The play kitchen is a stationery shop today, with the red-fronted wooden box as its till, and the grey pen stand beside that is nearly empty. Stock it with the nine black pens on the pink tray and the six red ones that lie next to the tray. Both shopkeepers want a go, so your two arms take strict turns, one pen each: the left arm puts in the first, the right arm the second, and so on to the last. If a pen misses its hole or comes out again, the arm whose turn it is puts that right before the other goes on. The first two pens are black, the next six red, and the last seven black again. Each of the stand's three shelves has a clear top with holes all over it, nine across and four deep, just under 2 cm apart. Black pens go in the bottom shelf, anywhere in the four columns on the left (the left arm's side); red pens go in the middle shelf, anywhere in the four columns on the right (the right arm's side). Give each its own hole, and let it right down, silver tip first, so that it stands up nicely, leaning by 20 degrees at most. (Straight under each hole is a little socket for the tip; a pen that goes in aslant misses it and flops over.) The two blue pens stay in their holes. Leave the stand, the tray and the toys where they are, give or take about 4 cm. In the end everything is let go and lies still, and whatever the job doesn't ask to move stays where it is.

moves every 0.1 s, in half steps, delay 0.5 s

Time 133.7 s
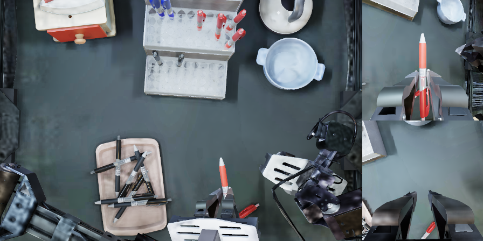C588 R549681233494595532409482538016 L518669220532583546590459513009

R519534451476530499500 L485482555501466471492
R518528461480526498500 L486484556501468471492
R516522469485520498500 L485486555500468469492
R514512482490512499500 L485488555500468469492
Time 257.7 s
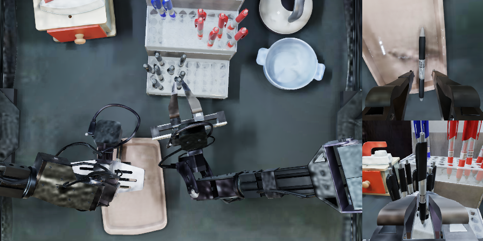C588 R497684273479507598402500479008 L461706225502600508400501506027

R500526500 L492518505
R500526500 L492516503501498502500
R500528500 L495516503
R500524500 L495514503
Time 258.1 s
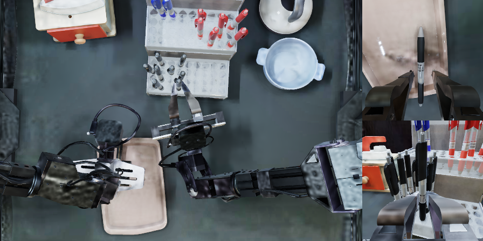C588 R497687273479507598402500479008 L461709226502600508400501507027

R500520500 L495512503500498500500
R499518498 L498508501
R500516500 L497506502
R498514501 L492508503
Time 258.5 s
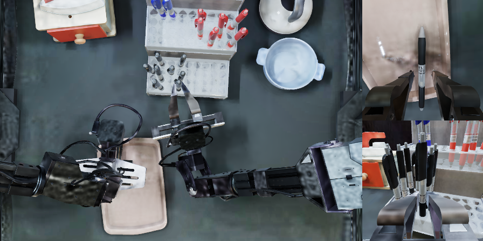C588 R497690273479507598402500479008 L462711226502600508400501507027

R498512501 L492506503
R500512500 L492504503
R500512500 L492504503
R500510500 L494502501
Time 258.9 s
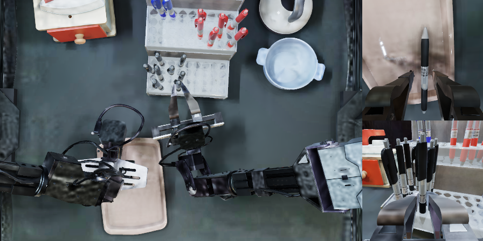C588 R497692273479507598402500479008 L463712226503600507400502507027

R500506500 L494502501
R500506500 L494504501
L493504504
L497502502
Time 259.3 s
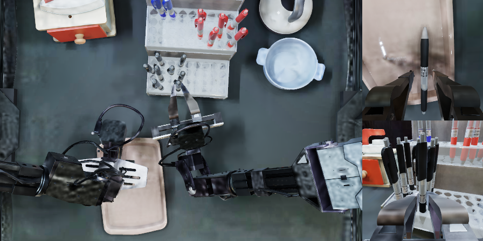C588 R497692273479507598402500479008 L463712226503600508400502507027

hold
hold
hold
R500500500500500500514 L500500500500500500474
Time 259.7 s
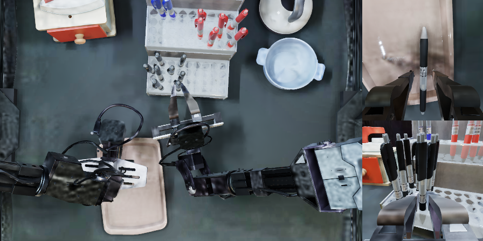C588 R497693273479507598402500479008 L462712226502600508400502506027

R502500499500500500507 L500500500500500500474
L499500498500500500486
hold
hold
hold
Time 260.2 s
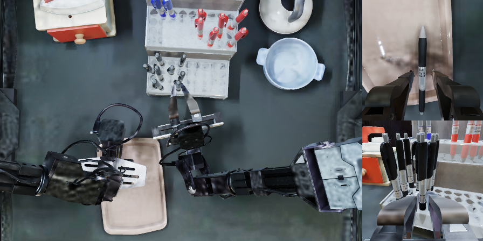C588 R497693273479507598402500479010 L462713226502600508400502506014

hold
R503500486
R505498471
R511488453496500500500 L500486500
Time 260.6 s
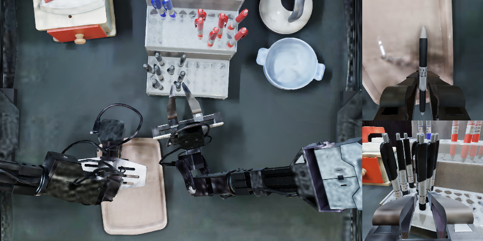C588 R497693273479507598402500479015 L462713226502600508400502506005

R514478444490500499500 L500470500
R530460434485500498500 L502446503507504496496
R544448430479500497500 L509424506512508490496
R555448437476498496500 L514416508520514483496
R559452444478498495500 L517416508527518479496
R548466460483500496500 L516434507522514482496
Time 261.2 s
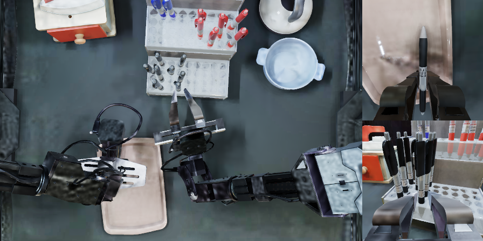C588 R499693267479509597402500479015 L461712226501600508400500506005

R548470463483500496500 L516436511524516482496
R554468462482500495500 L520432521529518479496
R549466462482498495500 L521426527535522476496
R541474465485498495500 L521428529536522475496
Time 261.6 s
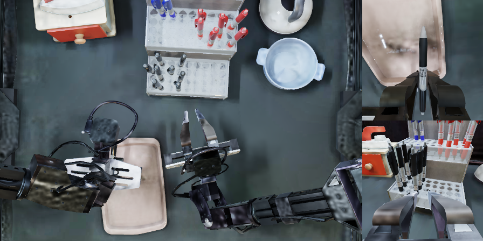C588 R506684256479522595402499479015 L461701230507598520401505511005

R525486480492500495500 L515440538536522478496
R514494491 L515448543537520479496
R507498500 L517452546538520478496
R504498500 L518456548538522478496
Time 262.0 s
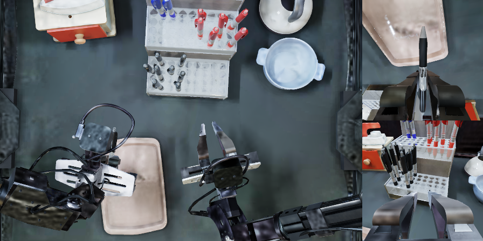C588 R513679251480531593402498479015 L463693233518593533403511520005

R503498498 L518460548538522478496
R503498498 L521464548538522478496
L522470546539522480496
L523472544539522480496
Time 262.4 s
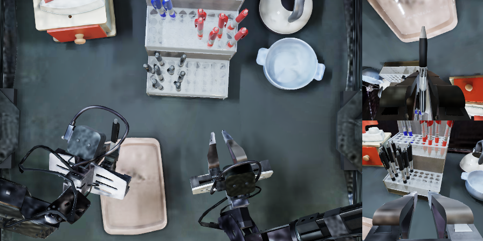C588 R517677247480536591402498479015 L465683240534581549408518534005

L524476546539522480496
L525478548539522480496
L526484550539520480496
L527490547539520483496
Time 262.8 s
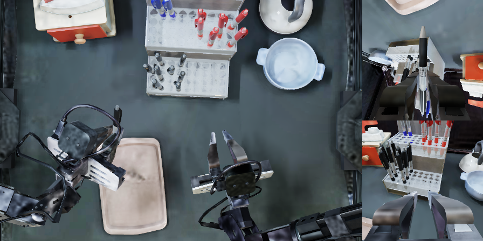C588 R517677247480536591402499479015 L469677250551560561416520550005

L517494532529512489496
L516496525527512490496
L517498523526512488496
L516500525527512490496
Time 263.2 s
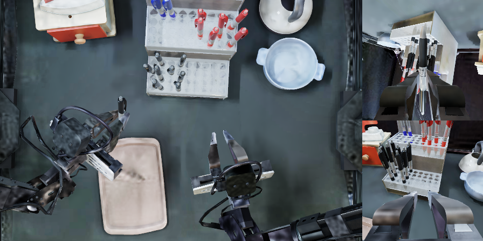C588 R517677247480536591402499479015 L473674258566538565426518564005

L514498522525510491496
L513498518522508491496
L512498516521508492496
L509500514517506494496
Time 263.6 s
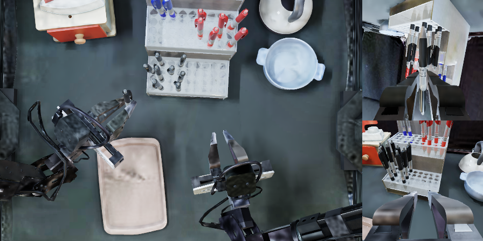C588 R517677247480536591402499479015 L476673263574522564433514573005

L510498515516506492496
L510502512516506492496
L507502512514504496496
L503500508508500497496
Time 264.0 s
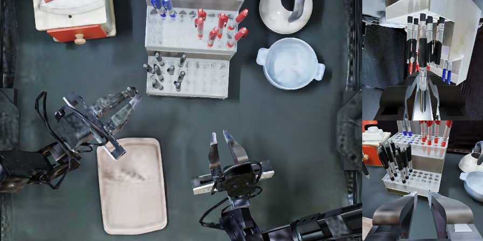C588 R517677247480536591402499479015 L478673265578511562437509577005

L500498504
L498500504
L498498504
L498500504
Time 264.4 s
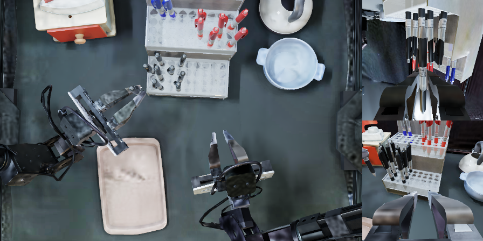C588 R517677247480536591402499479015 L480673267581503559441505581005

hold
hold
hold
hold
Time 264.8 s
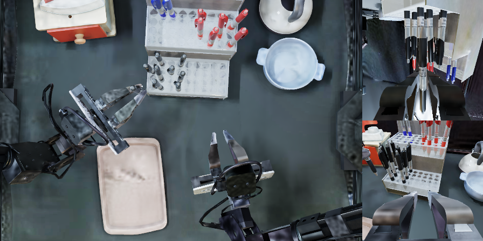C588 R517677247480536591402499479015 L480673267581501559441504581005

hold
hold
L505500504498494501496
L511502510498486501496
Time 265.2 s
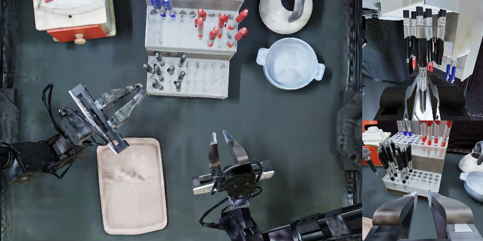C588 R517677247480536591402499479015 L480673268581500559441503581005

L520504516498476504496
L523504514497472502496
L520502509496478500496
L518502503497482499496
L516504499498484501496
L517506497497484499496
L517502494497488499496
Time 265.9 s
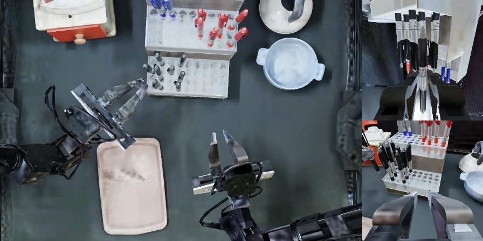C588 R517677247480536591402499479015 L481675271574503567433502574005

L515506493497486499496
L512506493497484499496
L510502489499490498496
L510496486
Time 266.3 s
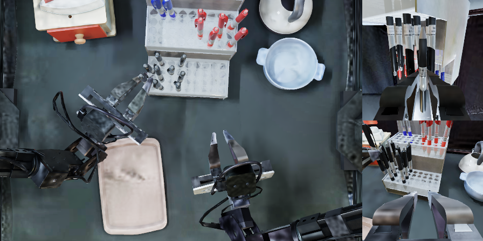C588 R517677247480536591402499479015 L483677274563505577422502563005

L509492487
L509492487
L509492487
L510492486
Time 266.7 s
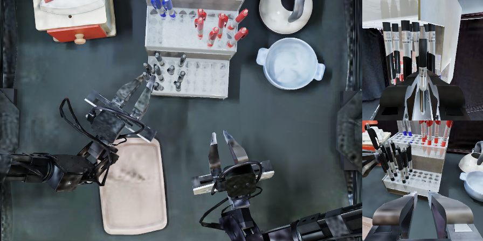C588 R517677247480536591402499479015 L484679275556506583417502556005

L508494490
L504496495
L502496499
hold
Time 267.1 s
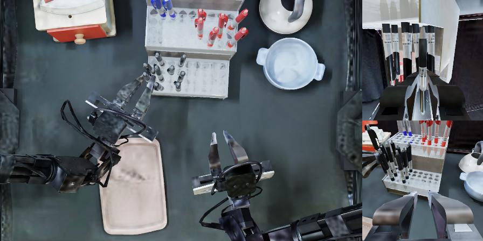C588 R517677247480536591402499479015 L484679275555506583416502555005

L502514499499500503496
L501532497501500506496
L501530497
L500526500
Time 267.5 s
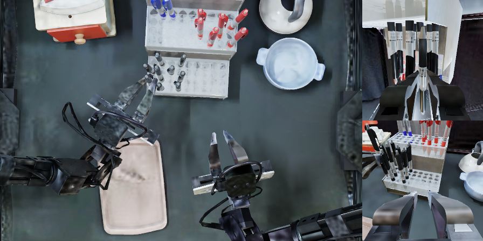C588 R517677247480536591402499479015 L485679273555506583417503555005

L498526501
L498528501
L500526500
L500518500
L500518500
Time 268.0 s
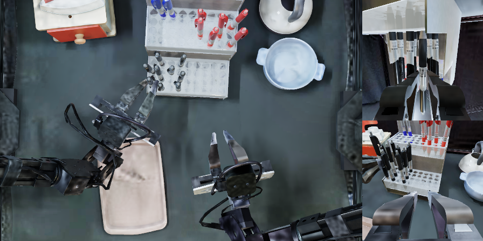C588 R517677247480536591402499479015 L485682273555507583417500556005

L500518500
L500518500
L500514500
L500510500498500497496
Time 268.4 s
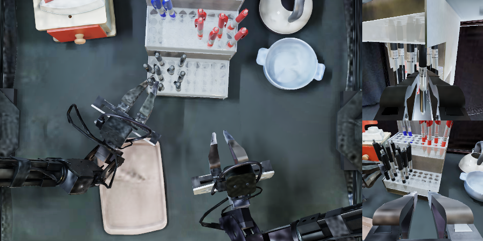C588 R517677247480536591402499479015 L485687273555507583417500555005

L500510500497500495496
L498506501
hold
hold
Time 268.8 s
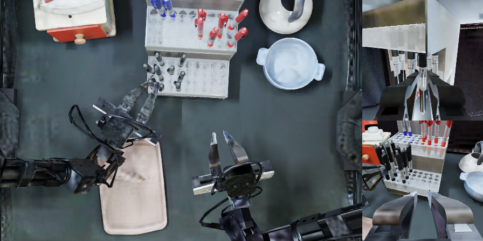C588 R517677247480536591402499479015 L485689273555507583417500556005

hold
hold
L500502500499500498514
L500502500500500500507
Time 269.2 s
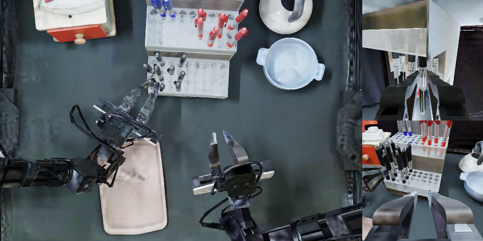C588 R517677247480536591402499479015 L485690273555507583417502555005

hold
hold
hold
hold
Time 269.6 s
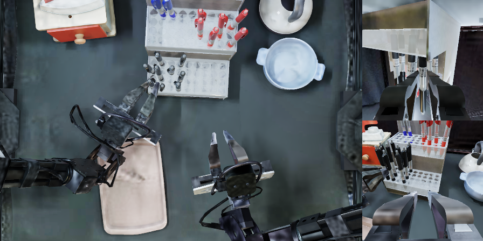C588 R517677247480536591402499479015 L485690273555507583417503555007

hold
L493500488
L484500475
L468492456495500503500
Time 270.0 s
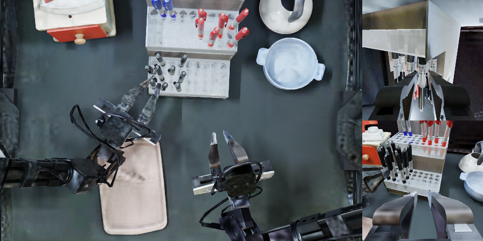C588 R517677247480536591402499479015 L485690273555507583417503555012

L453486444488500507500
L439450444481500514500
L430420449476500518500
L433414462474500514500
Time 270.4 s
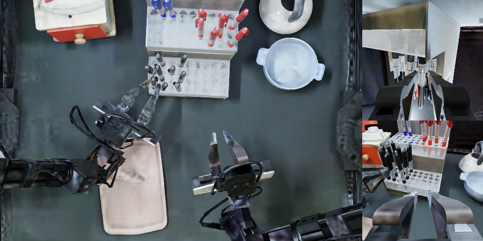C588 R517677247480536591402499479015 L484690271555506583417503555012

L439424470474500514500
L461458487483498511500
L479484497492498505500
L492502503
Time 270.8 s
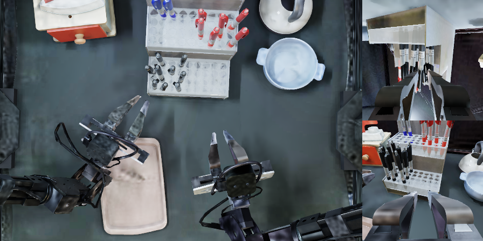C588 R517677247480536591402499479015 L477685262555516582417502555012

L497502502
hold
hold
hold
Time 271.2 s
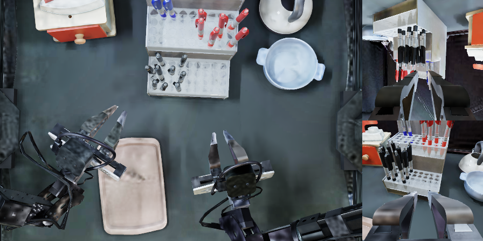C588 R517677247480536591402499479015 L469673257553530579416503555012

L497500502
hold
L498500504
hold
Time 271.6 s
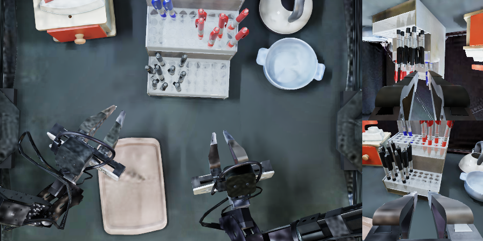C588 R517677247480536591402499479015 L469673257553531579416503555012

hold
hold
hold
hold
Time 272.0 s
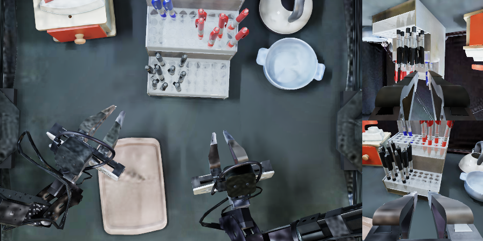C588 R517677247480536591402499479015 L468673257553531579416502555012

hold
hold
hold
hold
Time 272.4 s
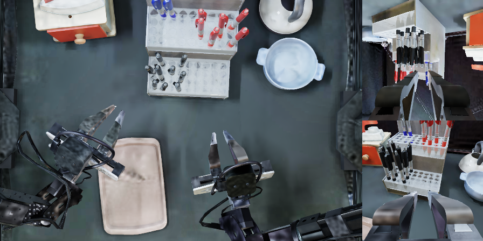C588 R517677247480536591402499479015 L468673257553531579416502555012

done
